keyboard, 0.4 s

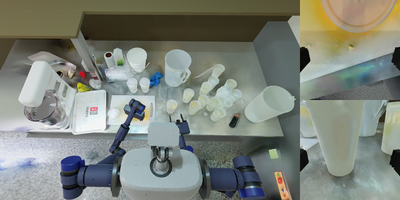R 193 1207 434, -14 9 99, 99 0 14, 82. L -123 1223 430, -1 100 -1, 92 0 -40, 82. Camera 1286, -1 90 43, 100 1 0

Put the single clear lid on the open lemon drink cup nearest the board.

R> a6 f9 w3 L> d7 f5 w3
